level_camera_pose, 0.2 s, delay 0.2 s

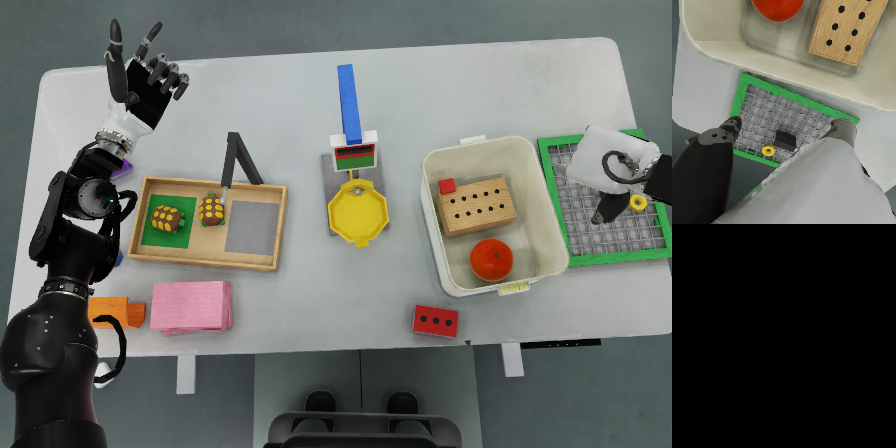R 346 759 281, 17 98 5, -45 4 89, 76, tips 50 75 228, 58 172 219, 11 109 168, -6 123 161, -22 138 155. L -290 634 482, 52 -60 61, 15 77 63, 94, tips -70 60 227, -75 178 213, -16 105 170, 1 120 164, 17 134 159. Camera 869, -5 96 29, 100 5 0
R587690320517598505455504589076t500500500i500500500m500500500r500500500l500500500 L428659371552440561515577563094t500500500i500500500m500500500r500500500l500500500

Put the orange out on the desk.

R581688318518598504449506586080i499499500
